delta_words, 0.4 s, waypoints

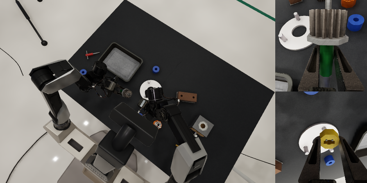R 41 731 85, -23 95 21, -82 -31 48, 28. L -73 751 165, 86 36 -35, -43 16 -89, 18. Camera 855, 0 98 22, 100 0 0

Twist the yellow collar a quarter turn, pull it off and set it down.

R right 36 down 94 near 30 tipnear 12 cw 6 tipright 13 close 28 L close 18
